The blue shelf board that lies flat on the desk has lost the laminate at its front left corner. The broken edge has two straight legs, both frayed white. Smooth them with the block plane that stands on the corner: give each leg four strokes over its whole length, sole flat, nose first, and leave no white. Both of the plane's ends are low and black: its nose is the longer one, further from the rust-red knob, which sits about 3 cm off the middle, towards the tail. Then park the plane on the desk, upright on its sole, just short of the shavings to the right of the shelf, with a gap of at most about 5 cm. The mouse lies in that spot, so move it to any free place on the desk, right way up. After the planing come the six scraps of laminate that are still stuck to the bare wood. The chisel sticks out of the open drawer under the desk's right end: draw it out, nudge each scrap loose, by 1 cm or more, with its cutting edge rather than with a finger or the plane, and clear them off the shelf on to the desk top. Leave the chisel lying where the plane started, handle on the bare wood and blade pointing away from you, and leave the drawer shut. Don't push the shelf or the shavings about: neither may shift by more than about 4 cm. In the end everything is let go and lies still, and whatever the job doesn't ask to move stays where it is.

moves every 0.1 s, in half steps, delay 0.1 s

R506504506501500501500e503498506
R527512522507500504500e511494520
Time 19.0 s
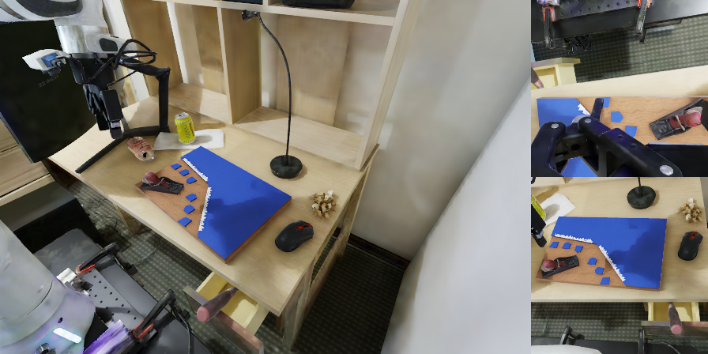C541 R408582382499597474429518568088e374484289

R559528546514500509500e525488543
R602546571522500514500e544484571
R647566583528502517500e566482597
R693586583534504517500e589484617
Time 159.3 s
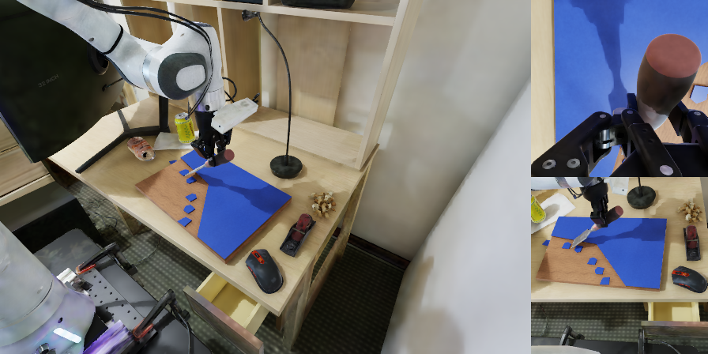C541 R462616403500600501442500419034e403485323

R497496497
R497496497
R499496496
R497496497
R497496497
R497496497
R497496497
R497496497
R500506500500498500490
R503516503500494500490
R503524503
R503532503
R503534503
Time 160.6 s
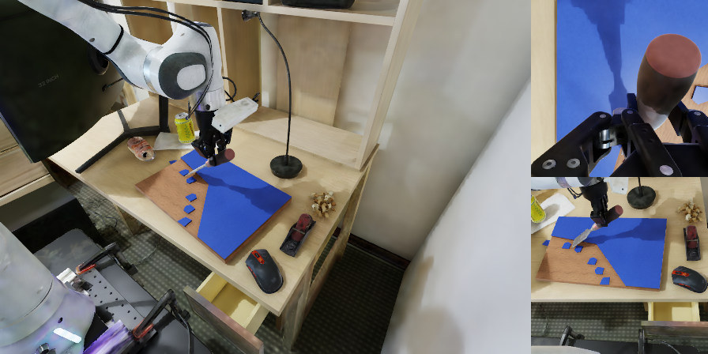C541 R463616403500600501443501418034e404485324

R501534501
R499526504
R496520504
R490518510
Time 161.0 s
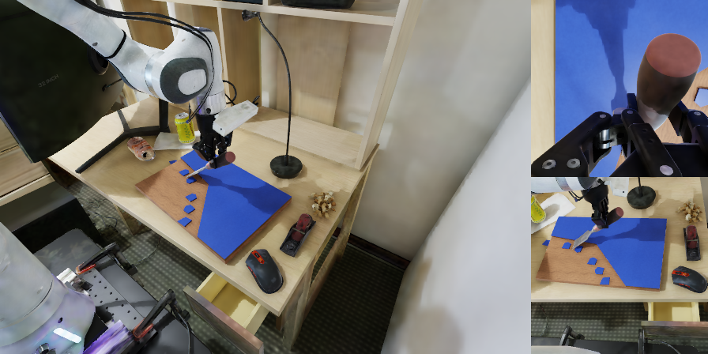C541 R463618403500600501443501418034e404485325

R484518512
R477516517
R470516521
R459516529
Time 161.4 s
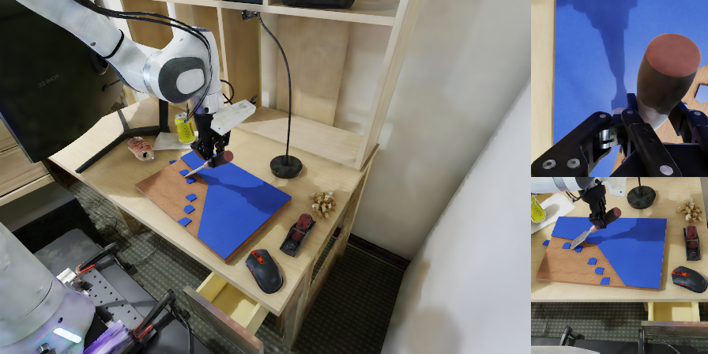C541 R460618405500600501445501417034e404485325

R443516539
R433516546
R431516547
R433516546
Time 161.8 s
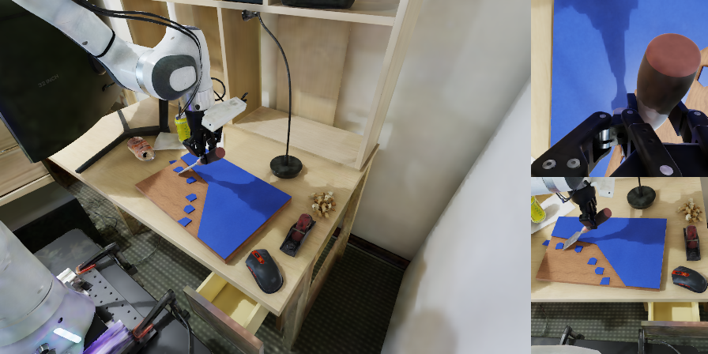C541 R453618410500600501445501416034e403485326

R436516546
R439516546
R438516549
R441516551
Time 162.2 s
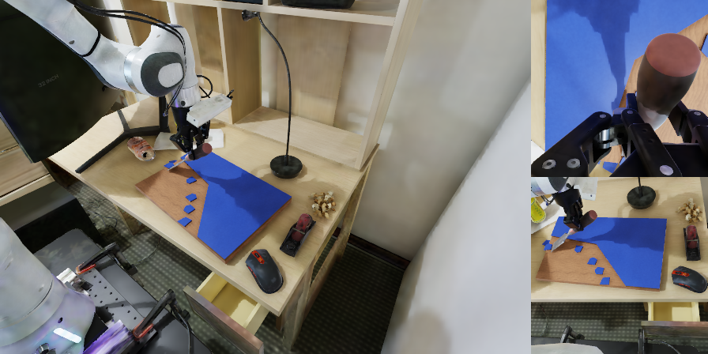C541 R442618416500600501445501416034e401486328

R441518554
R461492540
R480466528
R521464499
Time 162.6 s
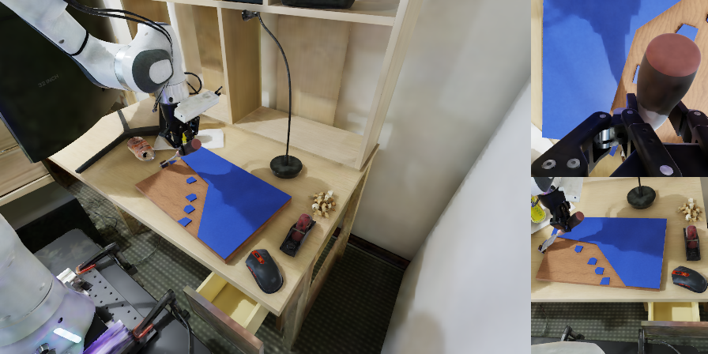C541 R435617422500600502445502416034e400486328

R550468471497500503490
R559478457
R569484444496496504490
R569488439496494504490
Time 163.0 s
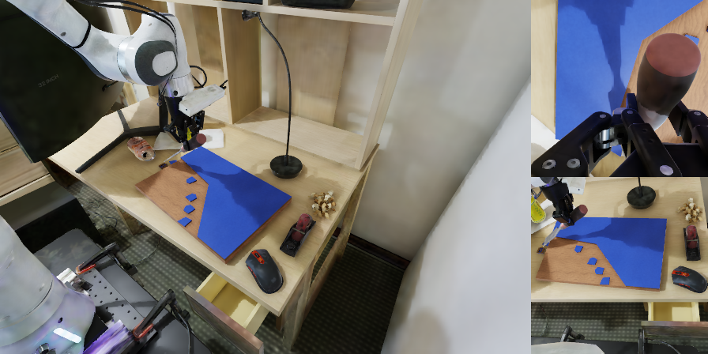C541 R442613420501600502444503417034e400485326

R557492441496492504490
R556494440496492504490
R557496439497492503490
R552496444497492503490
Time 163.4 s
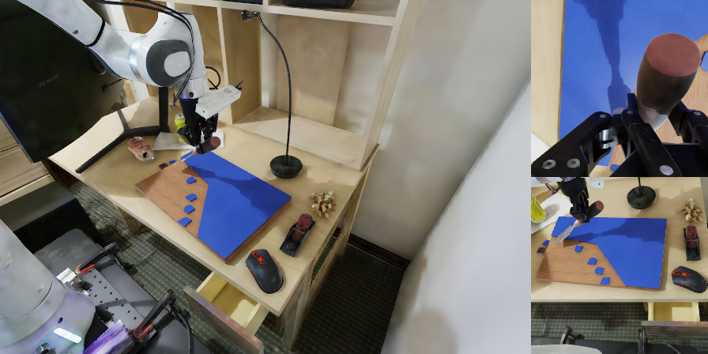C541 R453612413501600502445502416034e401485324

R556500440499492504490
R560502439499490504490
R553504443499492504490
R549506447499492504490
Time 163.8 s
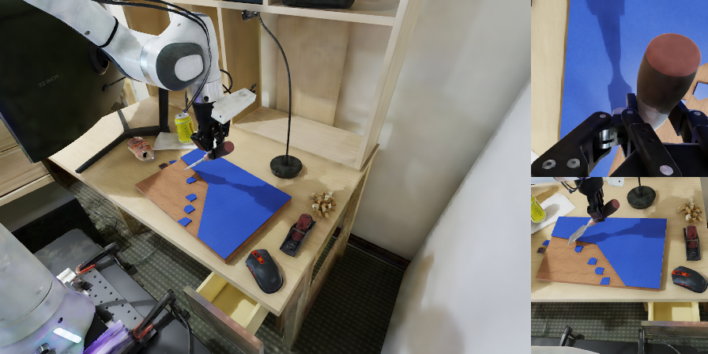C541 R463612405501600501447502415034e403484322

R539506457499492504490
R532506464499492504490
R524508471499494504490
R520508475499494504490
